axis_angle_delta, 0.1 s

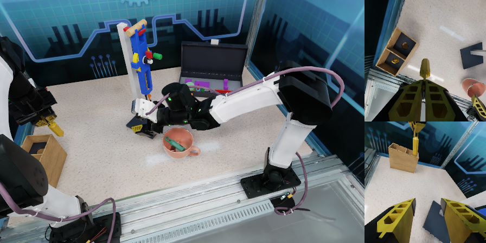R 252 100 188, 43 84 -34, 87 -27 42, 49. L 256 342 254, 22 3 -98, 41 -91 6, 4. Camera -225 73 694, 64 -17 -75, -26 -96 0

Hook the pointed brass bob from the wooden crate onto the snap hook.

right gripper: 5.0
left position: 0.1 -4.1 -0.7; rotation: -0.08 -0.43 -0.90 11.5; gripper: 0.0
